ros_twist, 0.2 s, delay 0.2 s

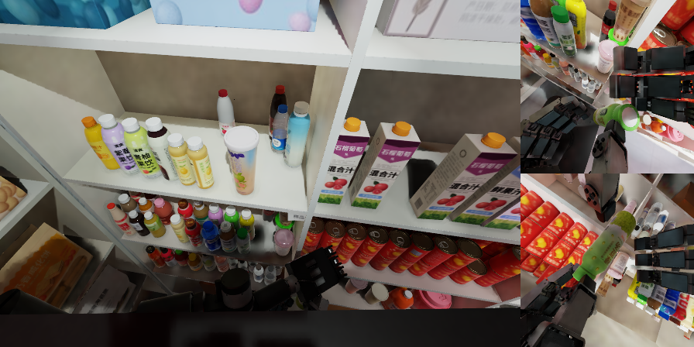R 214 -153 82, 86 -50 -9, -50 -86 -6, 72, tips -112 -55 137, -128 -135 141, -104 -157 137, -80 -175 129. L 262 -169 174, 12 26 -96, 90 -43 0, 0, tips -112 71 126, -113 117 128, -52 83 92, -31 102 84. Base. Camera 40 0 951, 68 -1 -74, -1 -100 0

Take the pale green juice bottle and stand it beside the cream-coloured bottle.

right_twist: {linear: {x: 0.000, y: 0.000, z: 0.000}, angular: {x: 0.00, y: 0.00, z: 0.00}}
right_gripper: {position: 0.071}
right_thumb: {thumb_x: 0.000, thumb_y: 0.000, thumb_z: 0.000}
right_index: {index_x: 0.000, index_y: 0.000, index_z: 0.000}
right_middle: {middle_x: 0.000, middle_y: 0.000, middle_z: 0.000}
right_ring: {ring_x: 0.000, ring_y: 0.000, ring_z: 0.000}
left_twist: {linear: {x: 0.087, y: 0.088, z: -0.003}, angular: {x: -0.02, y: -0.42, z: 0.03}}
left_gripper: {position: 0.000}
left_thumb: {thumb_x: 0.000, thumb_y: 0.000, thumb_z: 0.000}
left_index: {index_x: 0.000, index_y: 0.000, index_z: 0.000}
left_middle: {middle_x: 0.000, middle_y: 0.000, middle_z: 0.000}
left_ring: {ring_x: 0.000, ring_y: 0.000, ring_z: 0.000}
cmd_vel: {linear: {x: 0.000, y: 0.000}, angular: {z: 0.00}}
